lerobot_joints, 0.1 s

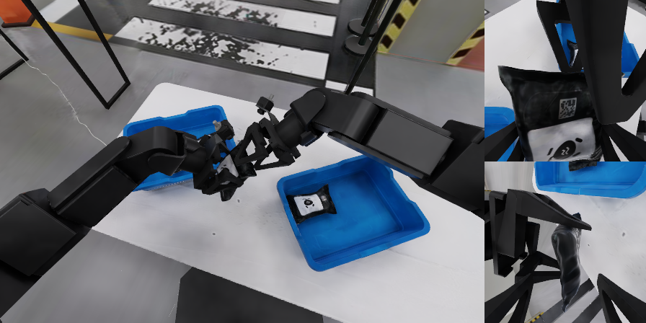R joints -43 30 63 -105 -107 -32 60, 441 9 203, -26 72 -64, 23 -60 -77, 67. L joints 21 -33 -42 101 55 -35 -54, 441 42 163, 5 -77 -64, -96 -21 18, 68. Torso joints 41. Base. Camera 217 24 600, 50 0 -87, 0 -100 0
{"right_j1.pos": -43.1, "right_j2.pos": 29.8, "right_j3.pos": 63.4, "right_j4.pos": -105.1, "right_j5.pos": -106.8, "right_j6.pos": -32.5, "right_j7.pos": 59.9, "right_grip.pos": 67, "left_j1.pos": 21.1, "left_j2.pos": -32.5, "left_j3.pos": -41.5, "left_j4.pos": 100.6, "left_j5.pos": 54.5, "left_j6.pos": -35.3, "left_j7.pos": -53.9, "left_grip.pos": 68, "t1.pos": 41.4, "forward.pos": 0.0, "left.pos": 0.0, "turn_left.pos": 0.0}

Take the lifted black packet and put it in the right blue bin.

{"right_j1.pos": -42.5, "right_j2.pos": 29.0, "right_j3.pos": 64.0, "right_j4.pos": -105.0, "right_j5.pos": -106.4, "right_j6.pos": -32.4, "right_j7.pos": 59.3, "right_grip.pos": 68, "left_j1.pos": 21.0, "left_j2.pos": -32.4, "left_j3.pos": -41.5, "left_j4.pos": 100.7, "left_j5.pos": 54.3, "left_j6.pos": -35.1, "left_j7.pos": -53.9, "left_grip.pos": 30, "t1.pos": 41.4, "forward.pos": 0.0, "left.pos": 0.0, "turn_left.pos": 0.0}
